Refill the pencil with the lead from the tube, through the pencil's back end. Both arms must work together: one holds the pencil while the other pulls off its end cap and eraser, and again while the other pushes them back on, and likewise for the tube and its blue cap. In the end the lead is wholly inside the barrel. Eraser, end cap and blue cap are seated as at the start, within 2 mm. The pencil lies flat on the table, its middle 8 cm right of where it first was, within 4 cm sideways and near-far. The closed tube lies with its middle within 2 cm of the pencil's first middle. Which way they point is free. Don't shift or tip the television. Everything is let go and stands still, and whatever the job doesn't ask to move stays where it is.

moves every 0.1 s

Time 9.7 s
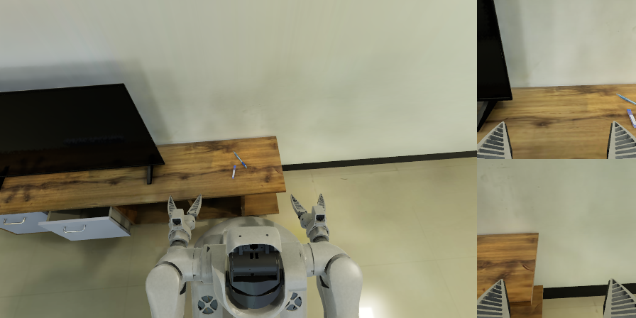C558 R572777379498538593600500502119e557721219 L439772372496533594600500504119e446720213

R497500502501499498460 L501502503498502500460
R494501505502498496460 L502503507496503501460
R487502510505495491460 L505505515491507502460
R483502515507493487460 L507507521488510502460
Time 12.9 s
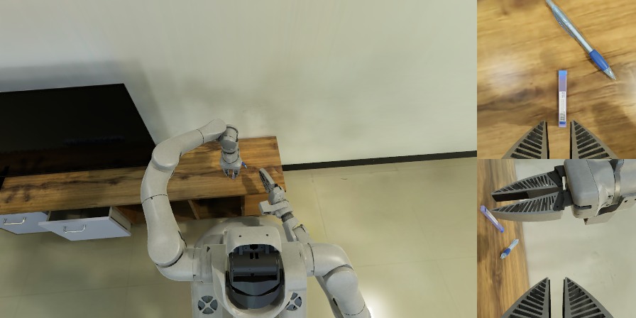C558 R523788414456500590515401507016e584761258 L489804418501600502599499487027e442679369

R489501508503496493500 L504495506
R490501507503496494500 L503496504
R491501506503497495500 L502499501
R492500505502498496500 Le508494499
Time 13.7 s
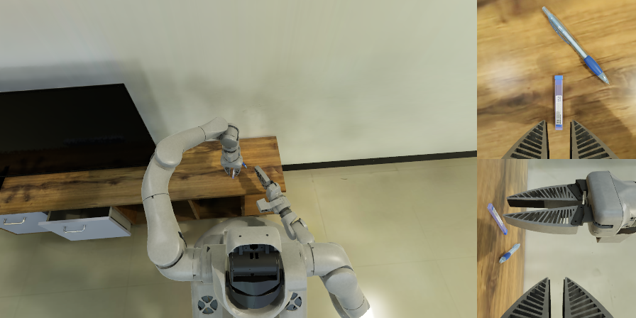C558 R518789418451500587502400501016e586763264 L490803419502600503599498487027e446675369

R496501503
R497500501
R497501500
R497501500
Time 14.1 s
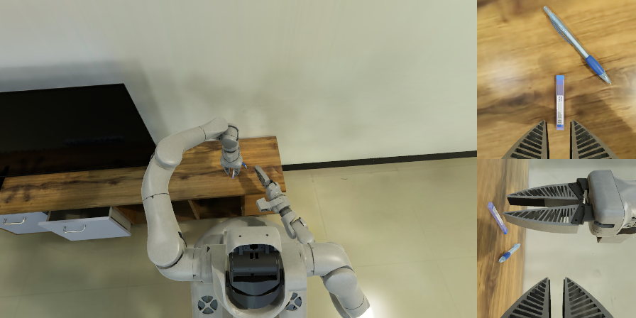C558 R518789418451500587501400501016e586763265 L489803419502600503599499487027e446675369

R497500500
R497500499
hold
hold
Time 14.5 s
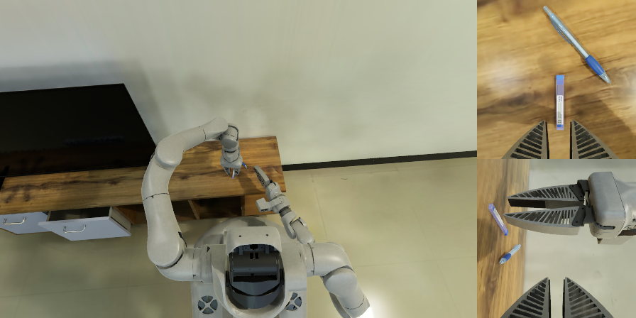C558 R518789418450501587501400501016e586763265 L489803419502600503599499487027e447675369

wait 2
L501502505500500500491
L503504510500500500491
L503507509
L503508508
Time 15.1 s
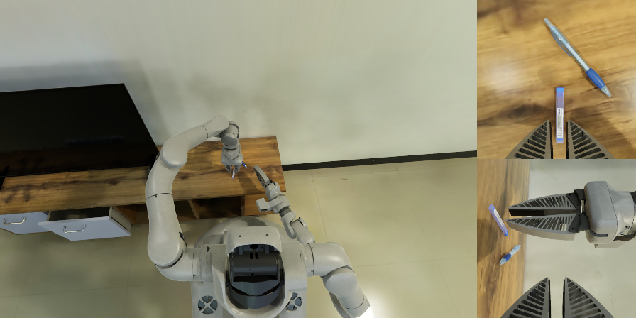C558 R517789418450501587501400501016e586763265 L490804423502600504599498488018e450678370

L502507506
L502505504
L501506501
L500507498
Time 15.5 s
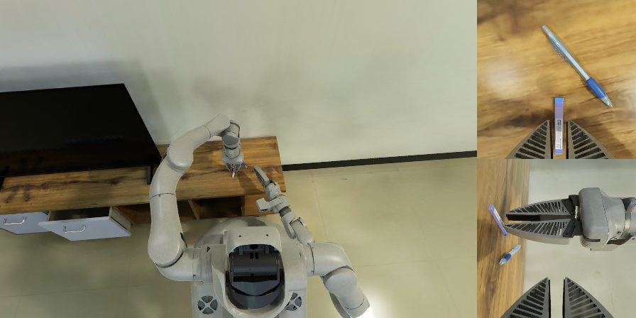C558 R517789418450501587501400501016e586763265 L491806426502600504599498488018e454681370

L500507498
L499505498
L499504497
L499505498
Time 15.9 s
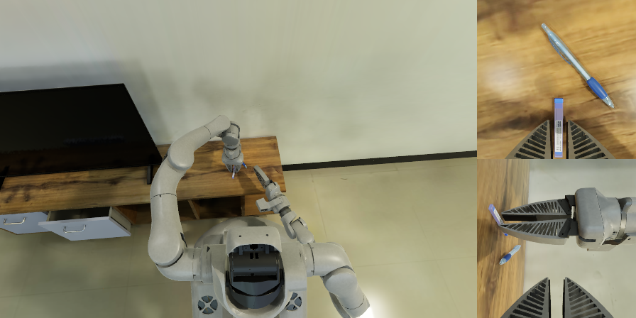C558 R517789418450501587501400501016e586763265 L491808426502600504599498488018e454682370

L499505498
L499504498
L499502498
L499501498
